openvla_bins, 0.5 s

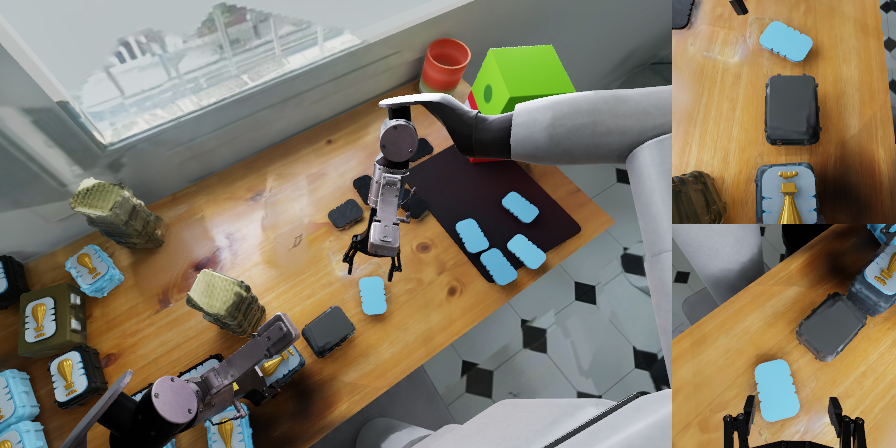R 66 87 699, -13 89 45, -98 -17 5, 69. L -124 259 652, 34 15 93, 62 71 -34, 49. Camera 772, 1 -43 -90

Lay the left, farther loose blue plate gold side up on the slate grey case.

132 128 146 154 117 98 255 127 131 133 128 126 129 103
